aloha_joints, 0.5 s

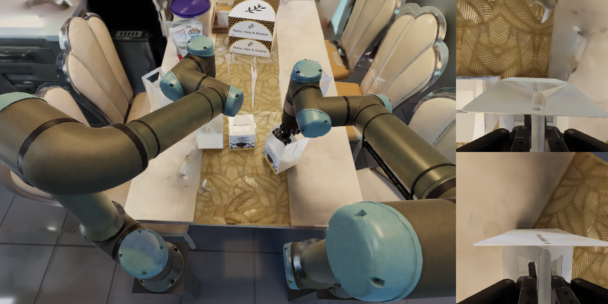R joints 94 -97 120 -114 -90 -24, 399 -128 161, 0 0 -100, -49 87 0, 11. L joints 60 -85 108 -114 -90 -33, 497 154 160, 0 0 -100, -7 100 1, 11. Camera -146 49 942, 53 3 -85, 3 -100 -2
[1.044, -1.476, 1.887, -1.992, -1.576, -0.584, 0.12, 1.639, -1.693, 2.100, -1.996, -1.577, -0.424, 0.12]

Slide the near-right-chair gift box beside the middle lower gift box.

[1.044, -1.476, 1.887, -1.993, -1.576, -0.584, 0.13, 1.621, -1.665, 2.076, -1.992, -1.576, -0.398, 0.11]
